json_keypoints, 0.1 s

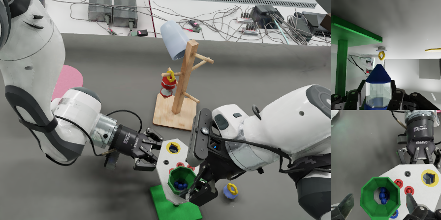R 150 31 217, 13 40 -91, 94 -33 0, 85. L 268 37 108, -32 -92 -24, 95 -32 -3, 41. Camera -116 197 787, 63 -19 -75, -13 -98 14
{"right": {"points": [134.1, -17.3, 325.7, 100.8, 48.0, 217.2, 199.7, 13.7, 216.7]}, "left": {"points": [306.0, 147.1, 136.8, 296.2, 27.3, 107.3, 238.9, 46.8, 109.4]}}

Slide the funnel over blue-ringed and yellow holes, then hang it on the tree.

{"right": {"points": [134.1, -17.8, 323.3, 100.5, 47.8, 215.0, 199.6, 13.3, 214.2]}, "left": {"points": [304.2, 148.8, 143.3, 275.3, 35.6, 114.0, 255.6, 42.4, 114.6]}}
